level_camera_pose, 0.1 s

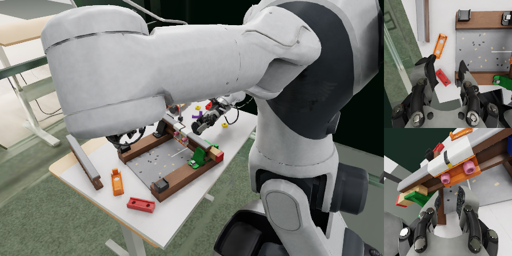R 22 604 789, -65 30 -70, -50 53 69, 29. L -214 482 592, -33 87 37, 75 0 67, 37. Camera 698, 0 60 80, 100 0 0
R506651447435530430450553569029 L446620398467587537575500567037

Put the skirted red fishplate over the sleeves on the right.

R507651453429535439465557574069
